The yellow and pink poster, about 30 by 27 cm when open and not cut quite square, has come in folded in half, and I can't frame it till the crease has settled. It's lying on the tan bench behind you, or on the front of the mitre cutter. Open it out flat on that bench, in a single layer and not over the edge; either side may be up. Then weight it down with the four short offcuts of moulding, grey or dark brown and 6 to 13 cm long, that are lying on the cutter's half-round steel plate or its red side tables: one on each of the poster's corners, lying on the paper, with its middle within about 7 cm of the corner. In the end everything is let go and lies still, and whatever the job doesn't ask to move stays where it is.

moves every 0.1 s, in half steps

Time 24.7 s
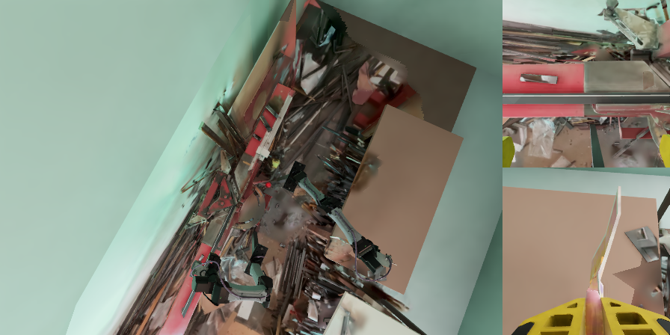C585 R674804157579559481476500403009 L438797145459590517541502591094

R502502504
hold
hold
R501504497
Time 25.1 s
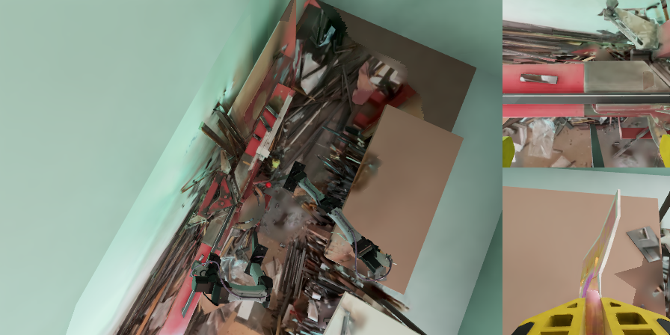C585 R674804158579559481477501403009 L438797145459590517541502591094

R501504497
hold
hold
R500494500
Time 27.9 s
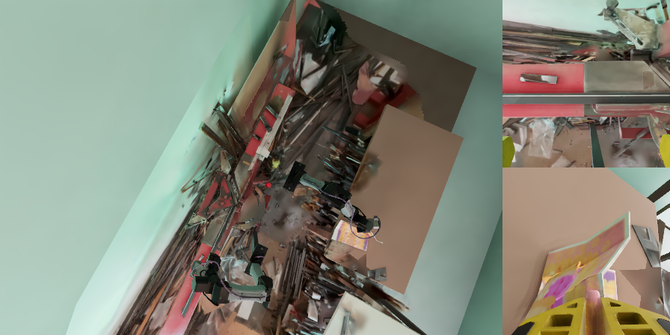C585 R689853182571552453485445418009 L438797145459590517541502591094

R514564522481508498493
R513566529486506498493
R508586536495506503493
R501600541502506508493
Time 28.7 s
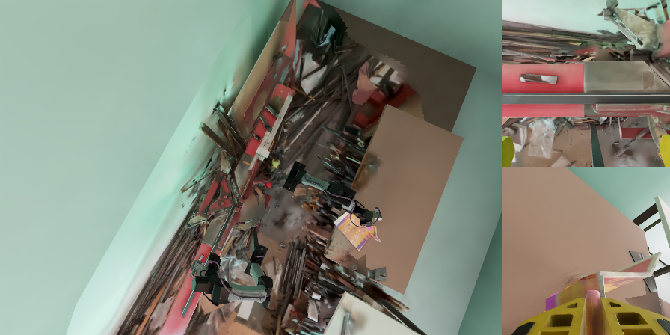C585 R699857190577536447480436426009 L438797145459590517541502591094

R474606538516510521493
R472608539517510523493
R467606533517510523493
R463604526518510525493
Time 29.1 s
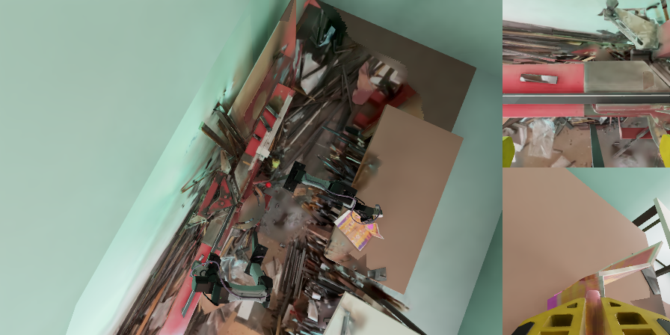C585 R701858194577535446478435427009 L438797145459590517541502591094

R463606526518510525493
R465608529518508525493
R465608529519506527493
R463608526521506526493
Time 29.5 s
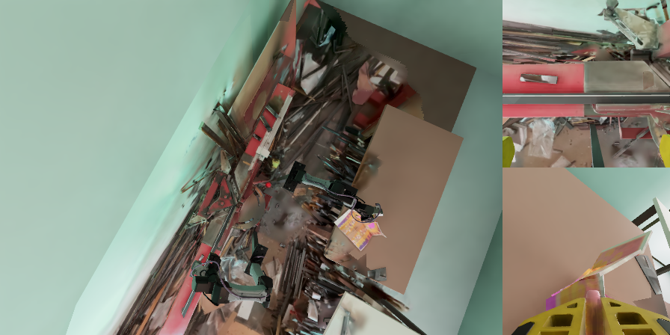C585 R701860195576536446478436426009 L438797145459590517541502591094

R459604521519506527493
R462586518516506521493
R474548510509506511493
R483524506504506505493
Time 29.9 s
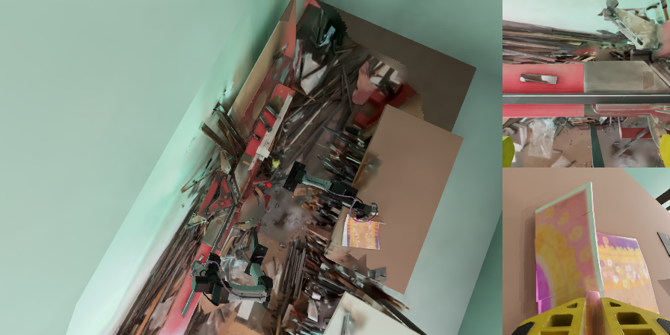C585 R698870197572546448483439422009 L438797145459590517541502591094

R488518503503506503493
R491514504
R494508501
R496504500
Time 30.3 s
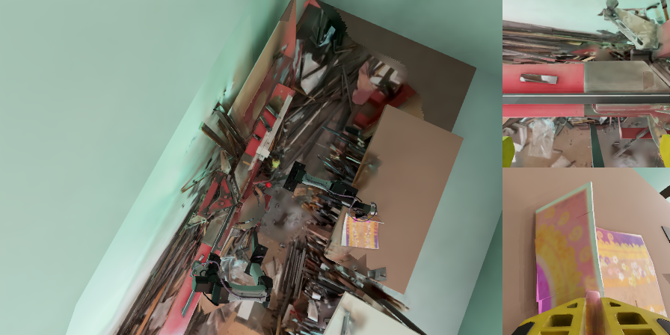C585 R697872198571548448483440422009 L438797145459590517541502591094

hold
hold
hold
hold
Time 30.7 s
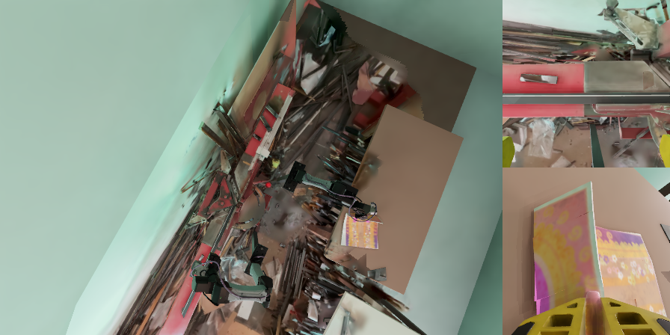C585 R696872198570548447482440422009 L438797145459590517541502591094

hold
R495482489502500499493
R490464478504500500493
R481430463510500498493
R476392447515502493493
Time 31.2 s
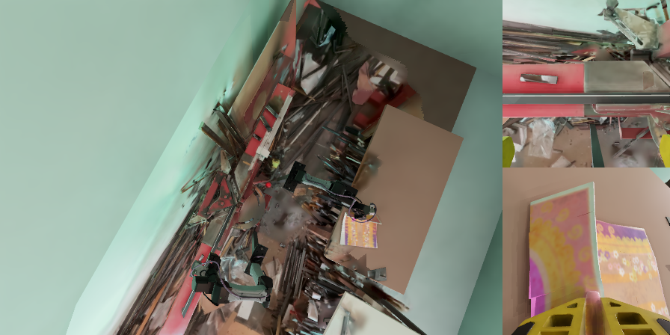C585 R694872196568552449484442420009 L438797145459590517541502591094

R475356437517502488493
R482342436517504484493
R482346442521502484493
R477358451527502487493
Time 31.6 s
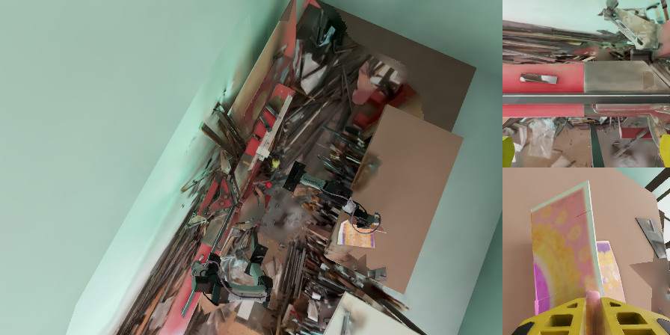C585 R690853185569552449477450417009 L438797145459590517541502591094

R471368456530502488493
R467368458532504488493
R467362462534504487493
R466356465535504484493
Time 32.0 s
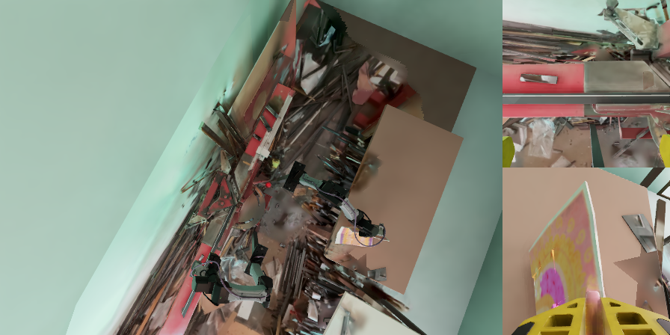C585 R685838176568557454471464411009 L438797145459590517541502591094

R465352468534504482493
R461352472534504482493
R455358468534506482493
R450366463532508483493
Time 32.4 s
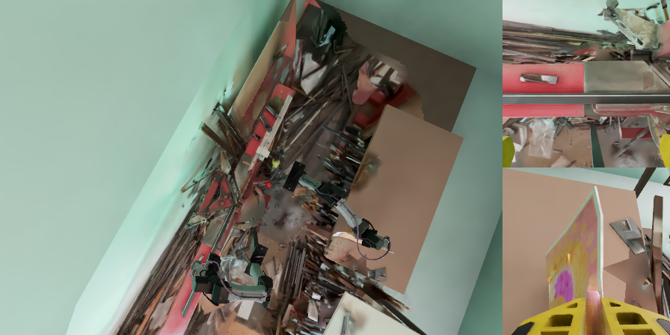C585 R680818167570557458463479410009 L438797145459590517541502591094

R445388453531510486493
R443418443532512488493
R444458440530510493493
R446482445526508495493
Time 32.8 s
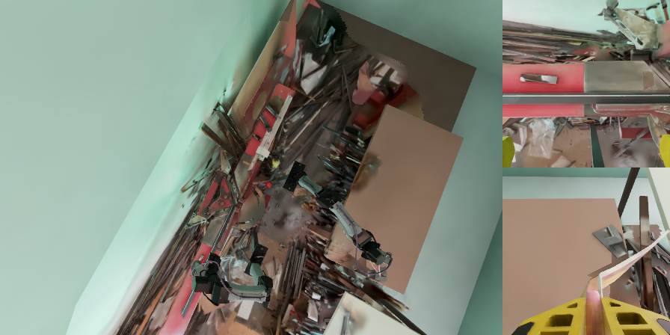C585 R672804154570557457453491412009 L438797145459590517541502591094

R454490457521504497493
R470488478514500496493
R477480484508498494493
R481476487504498494493
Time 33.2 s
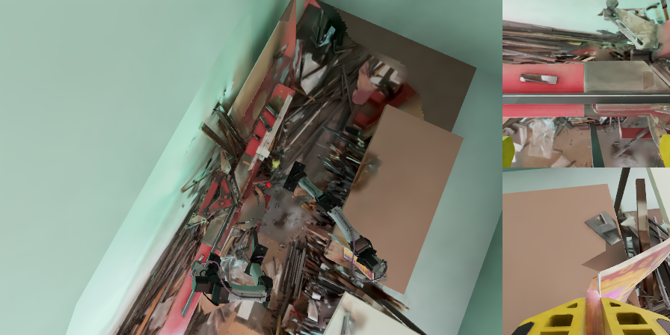C585 R667806148568561459450497413009 L438797145459590517541502591094

R482470480501498493493
R481472478501498493493
R483474482499498494493
R483478488499496494493
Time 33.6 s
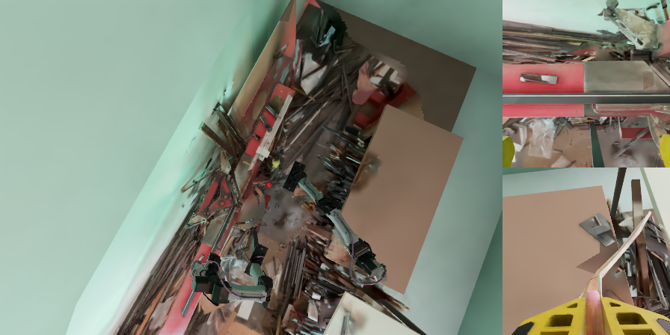C585 R665806144567561458448498414009 L438797145459590517541502591094

R485478491499496494493
R486474489499496494493
R486472484497496493493
R487474491497496495493
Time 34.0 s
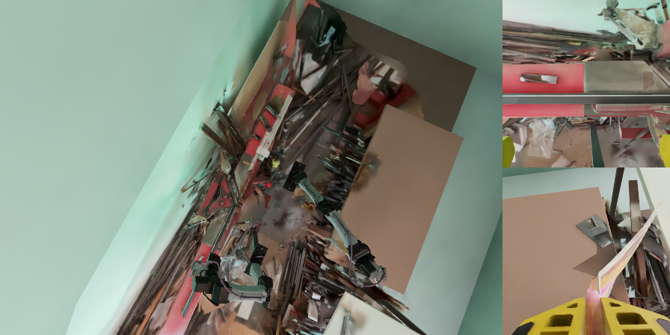C585 R664805141568560458448499415009 L438797145459590517541502591094

R489480501500496496493
R494478505498494496493
R494478507497494495493
R494476505497494495493
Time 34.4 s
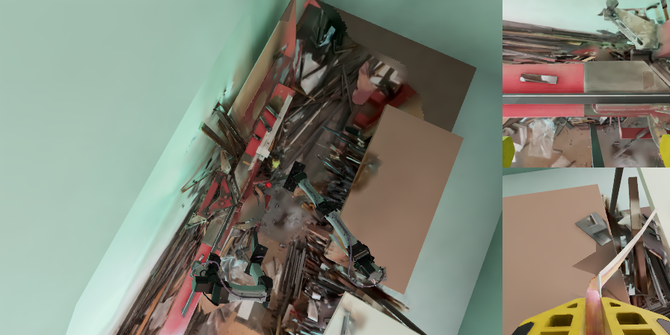C585 R663806141567562459448500415009 L438797145459590517541502591094

R495476504497494495493
R495468503495496494493
R496474502494496496493
R500492500
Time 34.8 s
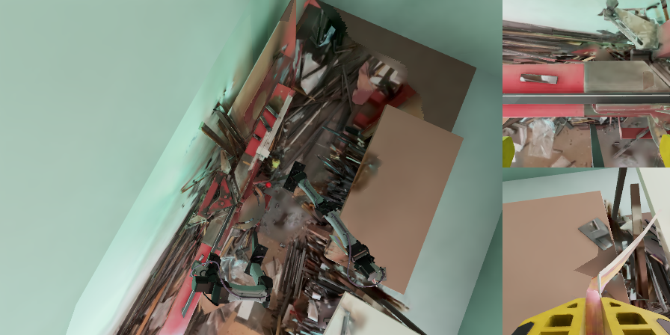C585 R663803141570559459449500414009 L438797145459590517541502591094

hold
hold
R502504499
R499510498
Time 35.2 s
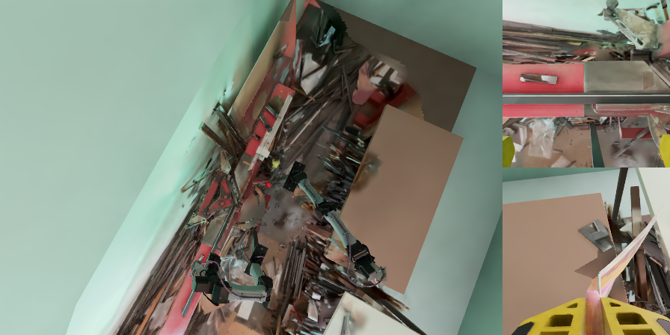C585 R663802141570559459450499414009 L438797145459590517541502591094

R499510498
R500504500
hold
R500494500
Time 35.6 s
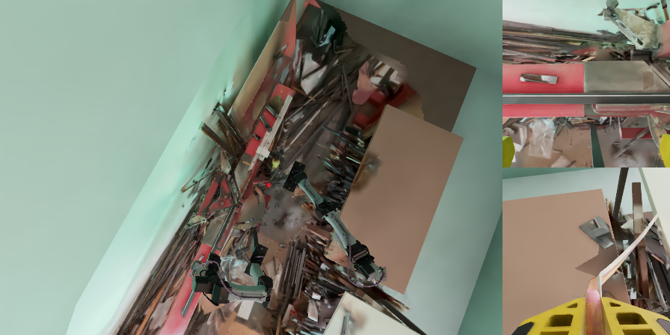C585 R663803141570559460450500414009 L438797145459590517541502591094

R499496498
hold
hold
hold
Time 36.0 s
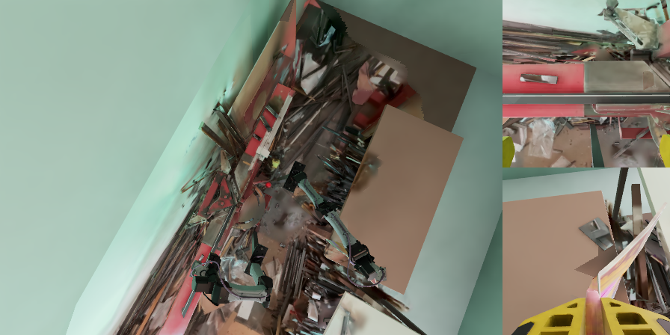C585 R663803141570559459450500414009 L438797145459590517541502591094

hold
hold
hold
hold
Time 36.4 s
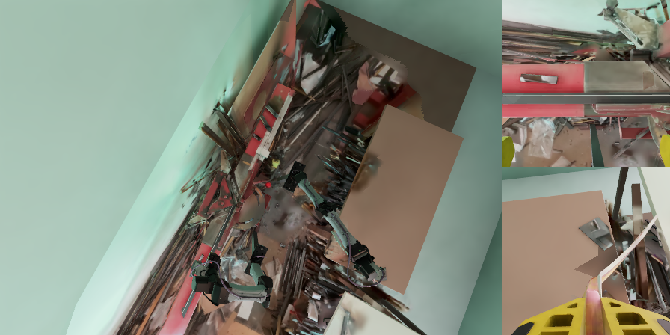C585 R663803141570559459450500414009 L438797145459590517541502591094

hold
hold
hold
hold
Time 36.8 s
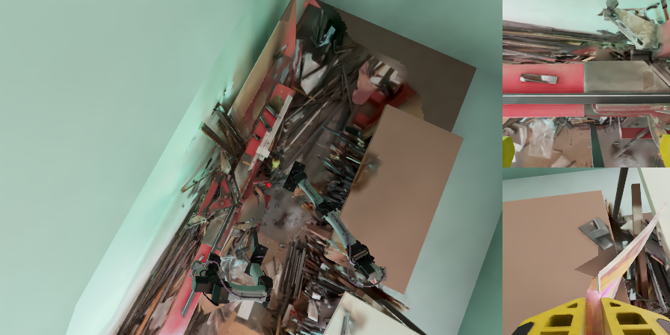C585 R663803141570559459450500414009 L438797145459590517541502591094

hold
hold
hold
hold
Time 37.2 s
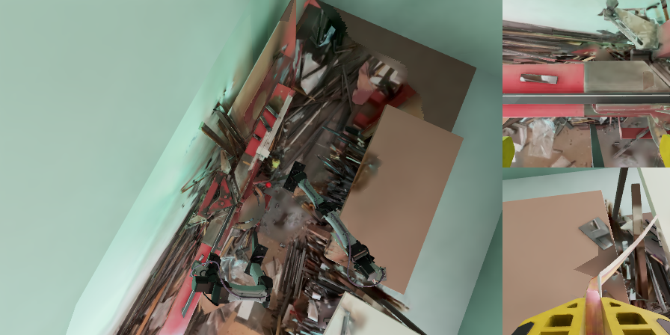C585 R663803141570559459450500414009 L438797145459590517541502591094

hold
hold
hold
hold
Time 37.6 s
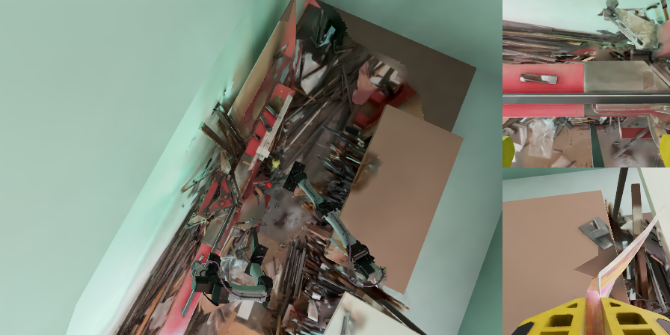C585 R663803141570559459450500414009 L438797145459590517541502591094

hold
hold
hold
hold
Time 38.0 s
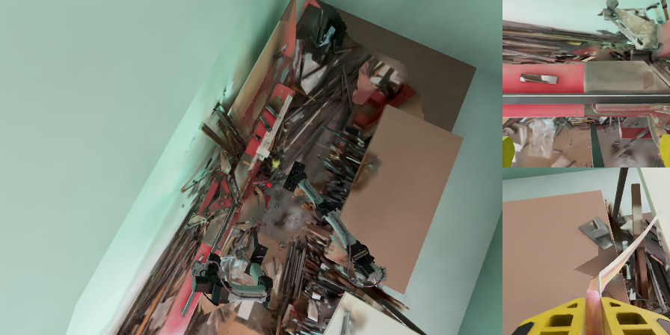C585 R663803141570559459450500414009 L438797145459590517541502591094

hold
hold
hold
hold
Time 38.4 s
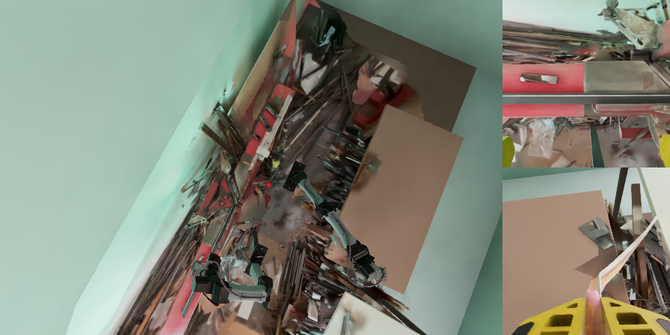C585 R663803141570559459450500414009 L438797145459590517541502591094

hold
hold
hold
hold
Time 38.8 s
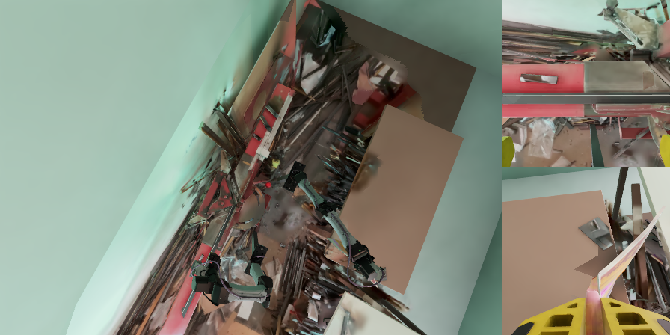C585 R663803141570559459450500414009 L438797145459590517541502591094

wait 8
R508506490494494496493
R514512478488486492493
R525528469477478488493
R532544463470470487493
R536548483458468491493
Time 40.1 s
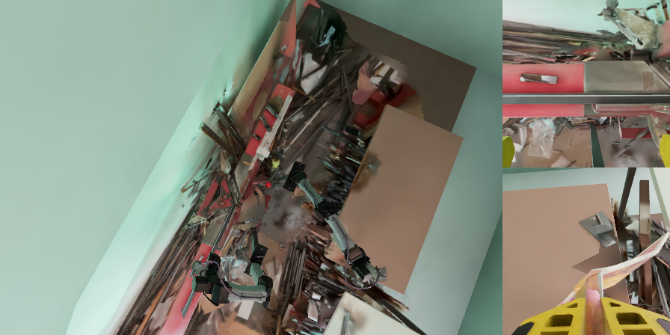C585 R665817136573559464456498410009 L438797145459590517541502591094

R543508498440468490493
R545486532436474494493
R546472547437480496493
R547456549446484496493
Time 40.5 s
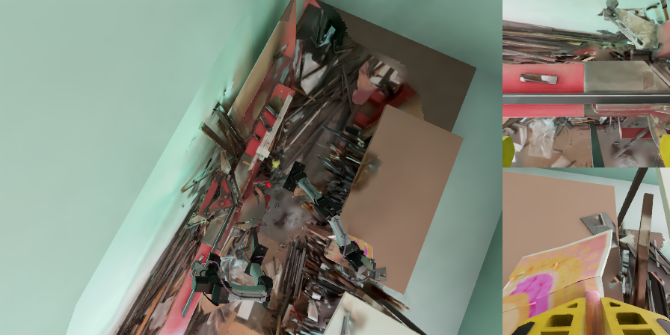C585 R668829141575554463467482407008 L438797145459590517541502591094

R548452553453490498493
R541456551457496498493
R529464548465500501493
R530476557468498502493
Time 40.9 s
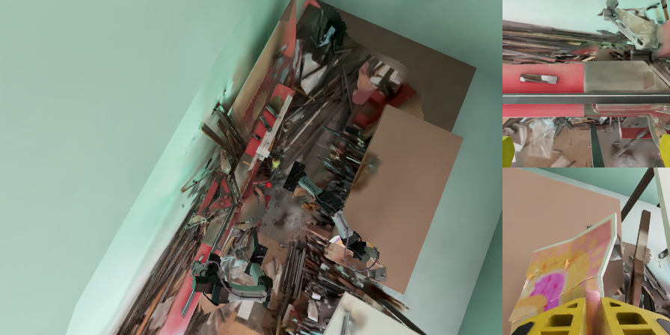C585 R675830150576550458472468410009 L438797145459590517541502591094

R531486558466500502493
R524488553470500503493
R527494554470500503493
R528496551468500502493
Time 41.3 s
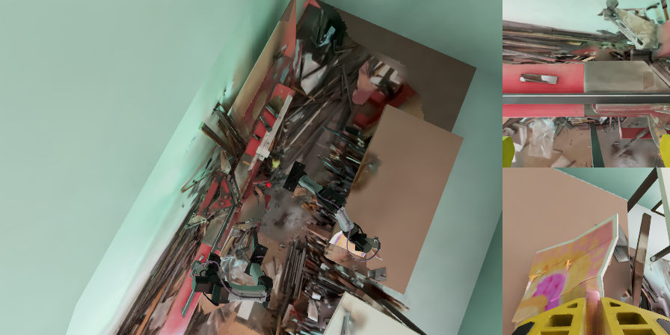C585 R679837159574550455475459412008 L438797145459590517541502591094

R521492545470500501493
R522496547471500500493
R524498548473500499493
R521492541475500498493
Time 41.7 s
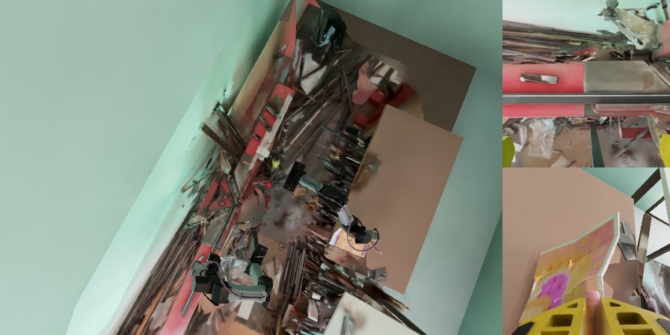C585 R682845167572550452478451416009 L438797145459590517541502591094

R523500545478500499493
R524508544477500497493
R518512538481502498493
R519528542484500499493
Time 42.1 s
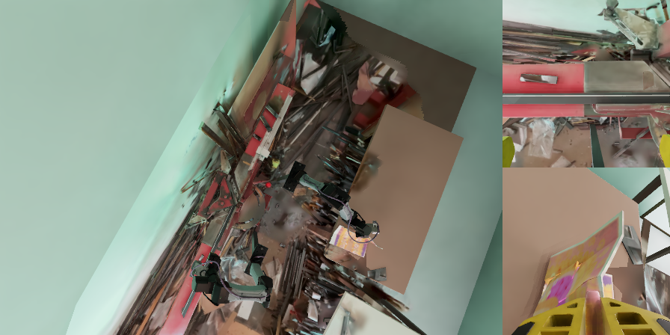C585 R686849174572548449480444419008 L438797145459590517541502591094

R522540543487502500493
R518546538489502501493
R519560546495500503493
R519562551
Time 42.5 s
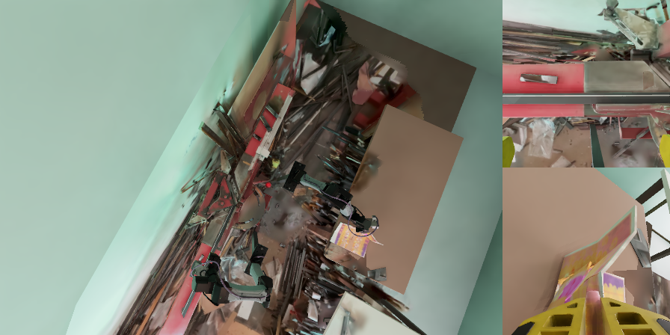C585 R689856180572546448481441422008 L438797145459590517541502591094

R516554545496502502493
R516560554
R512568554503502505493
R506572552505504506493
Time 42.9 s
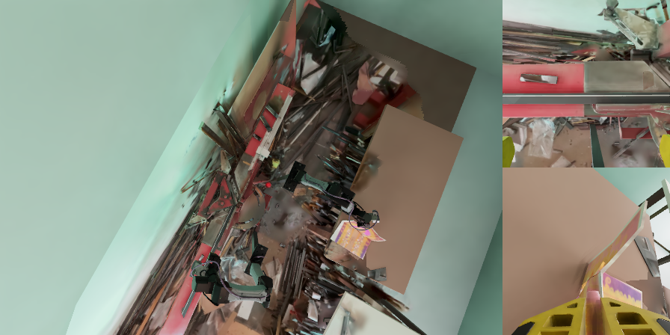C585 R695860187574543448482438423009 L438797145459590517541502591094

R495564537506504508493
R488562532507506510493
R488554532506506508493
R494542531504504505493
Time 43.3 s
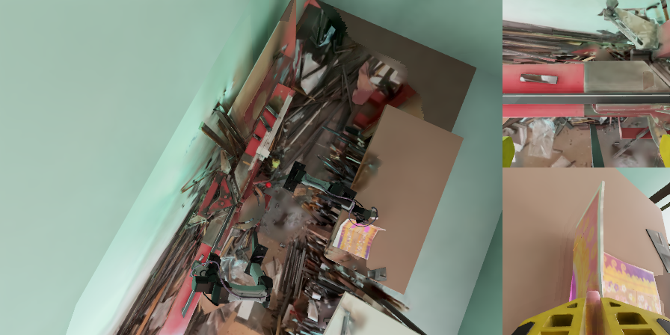C585 R695867191572546448483439423008 L438797145459590517541502591094

R500532533
R501526530
R499522527
R496522526
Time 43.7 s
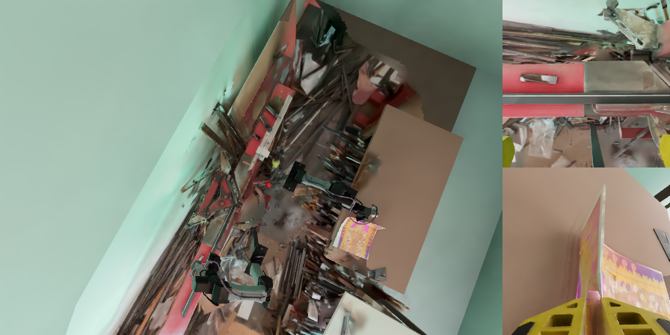C585 R697869194571547448483439423008 L438797145459590517541502591094

R497522528
R497522528
R497520523
R494516516
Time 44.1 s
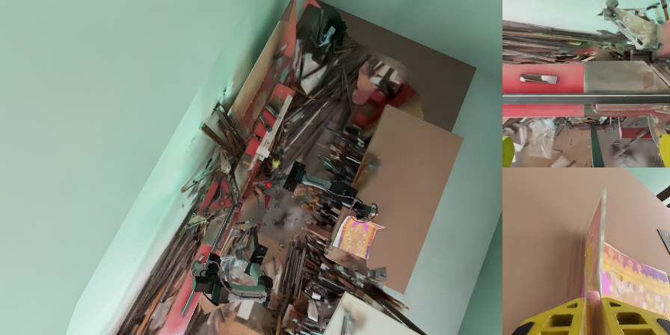C585 R697871196571547448483439423008 L438797145459590517541502591094

R492514512
R492512512
R492512512
R492512512
R494512511
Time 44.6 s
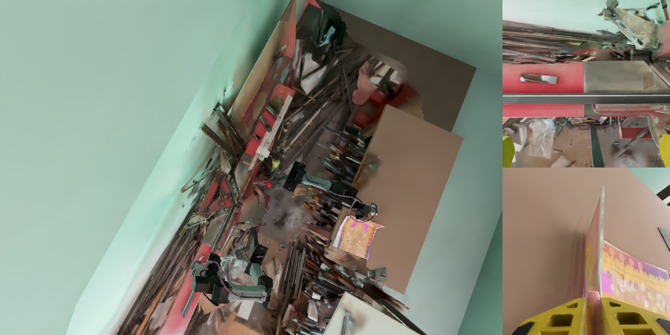C585 R697872197571547448483439422009 L438797145459590517541502591094

R495508509
R497504503
hold
hold
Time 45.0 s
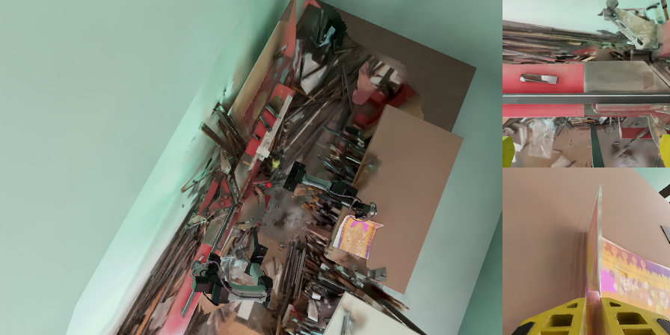C585 R696872198571547448483440422008 L438797145459590517541502591094

hold
R500500500501500502540
R500500500501500502540
R500500500501500502535
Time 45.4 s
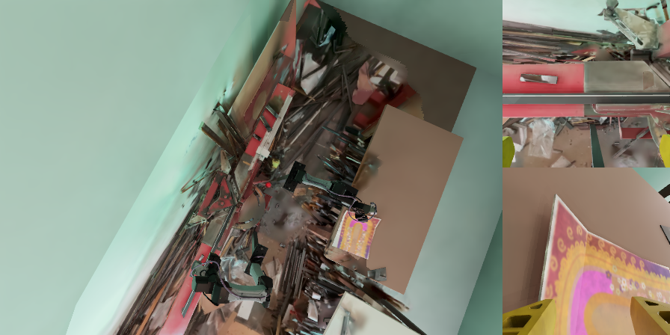C585 R696872198571547447483440422048 L438797145459590517541502591094

R500500500501500502508
hold
hold
hold
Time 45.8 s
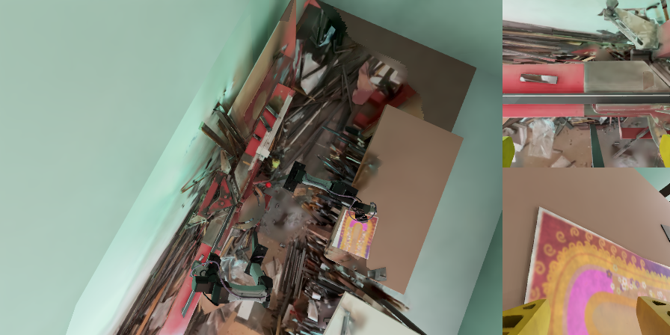C585 R696873198570548448483440422054 L438797145459590517541502591094

hold
R502478499
R502460499
R504426498
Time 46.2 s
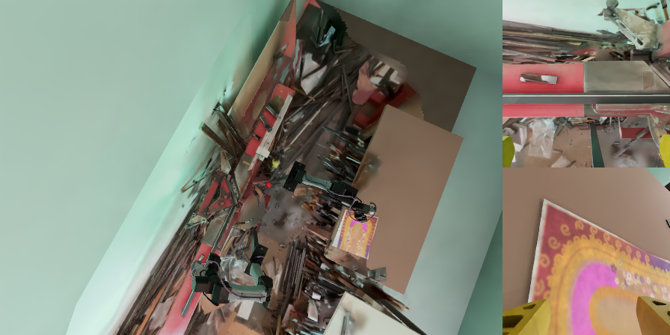C585 R695874198569551448485440421054 L438797145459590517541502591094

R507388497497500495500
R511394495496500491500
R511422495497500493500
R507462497
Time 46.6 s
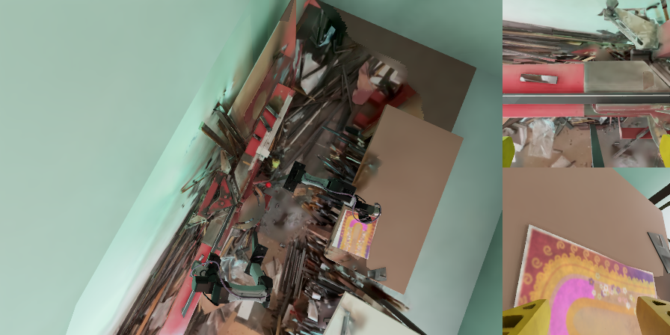C585 R696862198570548448483440422054 L438797145459590517541502591094

R500488500
R502484499
R504478498
R505476497
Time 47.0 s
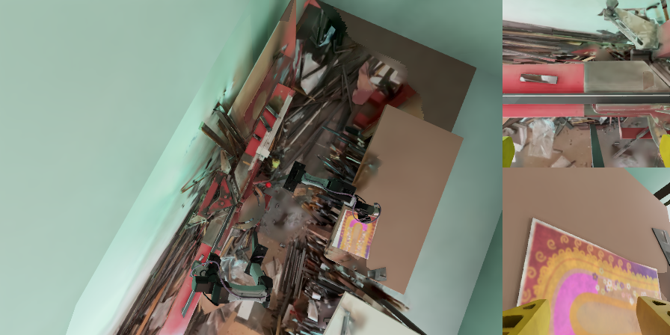C585 R696863198569550448485440421054 L438797145459590517541502591094

R505476497497500495500
R505478497497500495500
R505482497
R505488497
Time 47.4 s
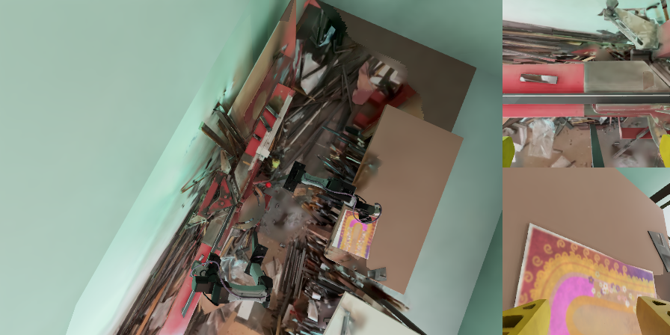C585 R696861198570549448484440422054 L438797145459590517541502591094

R504494498
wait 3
R497500497
R488496483499504498500
R474490462501510497500
R453486436501516497500
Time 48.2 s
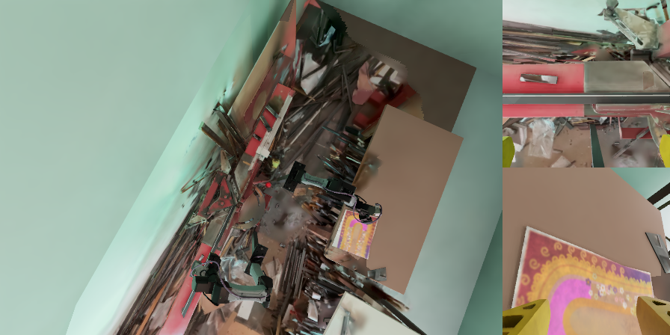C585 R696859196570548447482440422054 L438797145459590517541502591094

R428480410504524498500
R403480388505530497500
R380484381509534500500
R359490380512538501500
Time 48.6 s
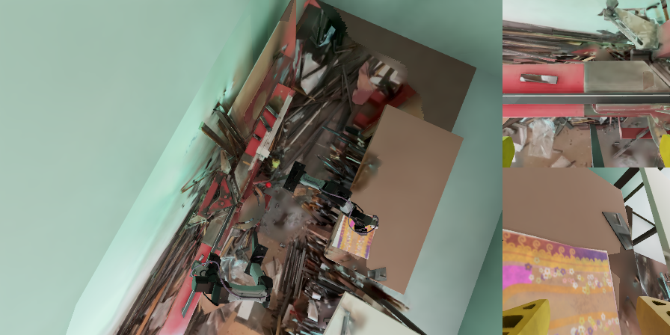C585 R682851176561544435465441427054 L438797145459590517541502591094

R335496380514542502500
R314496383516546501500
R293494388515548500500
R273492398516550497500
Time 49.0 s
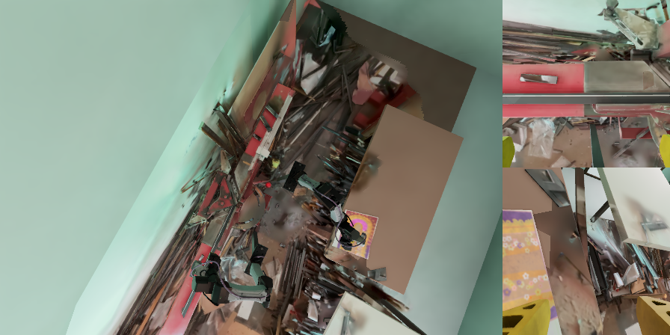C585 R652844154543544421444444439054 L438797145459590517541502591094

R253492413516554497500
R240492432517556494500
R229492457518558492500
R221494483517560490500
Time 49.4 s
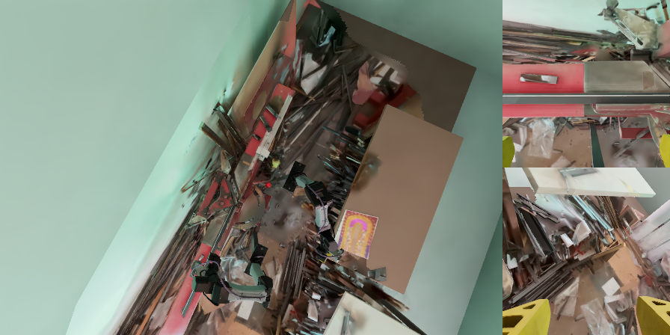C585 R608835139515544411424448461054 L438797145459590517541502591094

R216496509517562488500
R219498539517564488500
R223500568516564486500
R234502596514564483500
